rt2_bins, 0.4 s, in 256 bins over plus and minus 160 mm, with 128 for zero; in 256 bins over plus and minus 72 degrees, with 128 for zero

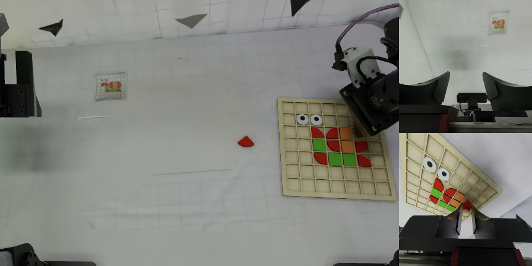R 288 -300 37, 16 13 -98, 54 -84 -2, 23. L 275 349 148, 42 -1 -91, -1 -100 0, 87. Camera 6 11 682, 39 2 -92, 1 -100 -2

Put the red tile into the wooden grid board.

0 128 127 127 127 128 128 201 128 128 128 128 128 128 0
